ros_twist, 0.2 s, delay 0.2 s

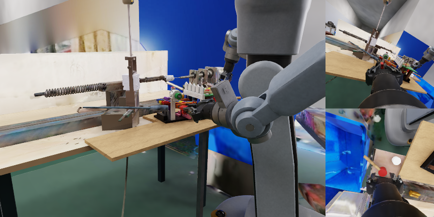R 253 -399 55, 26 -5 -96, 17 99 0, 68. L 233 149 98, 79 -59 -15, -50 -77 40, 14. Camera -71 926 307, 44 -86 -25, -89 -45 0

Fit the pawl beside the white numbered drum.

right_twist: {linear: {x: 0.000, y: 0.000, z: 0.000}, angular: {x: 0.00, y: 0.00, z: 0.00}}
right_gripper: {position: 0.068}
left_twist: {linear: {x: 0.029, y: -0.061, z: -0.006}, angular: {x: -0.20, y: -0.06, z: 0.02}}
left_gripper: {position: 0.000}
